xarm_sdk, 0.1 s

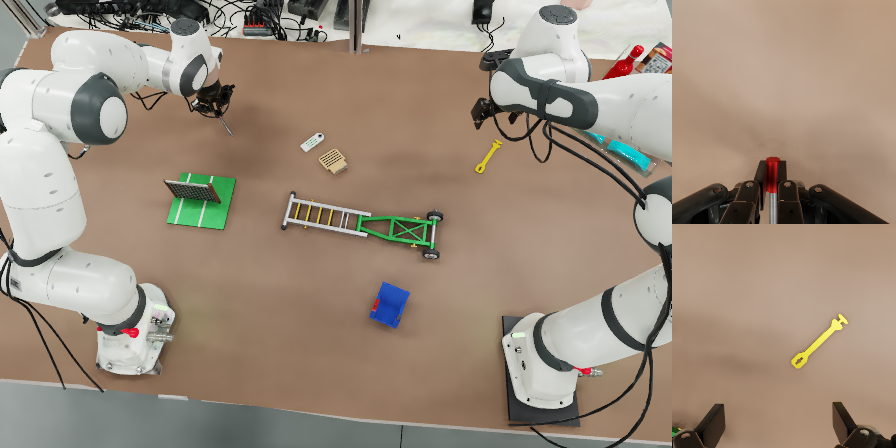R 526 -370 232, 0 -1 -100, 26 -97 1, 88. L 640 429 47, 5 3 -100, 60 -80 1, 12. Camera -186 -4 1162, 39 2 -92, 8 -100 1
right.set_servo_cartesian([525.6, -370.4, 231.8, 179.7, 0.0, 15.2])
right.set_gripper_position(844)
left.set_servo_cartesian([639.8, 429.3, 47.3, 179.7, -3.2, 37.2])
left.set_gripper_position(112)

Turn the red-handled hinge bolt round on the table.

right.set_servo_cartesian([525.5, -370.5, 231.8, 179.6, 0.0, 15.2])
right.set_gripper_position(850)
left.set_servo_cartesian([643.0, 433.1, 45.2, 180.1, -2.2, 56.4])
left.set_gripper_position(0)
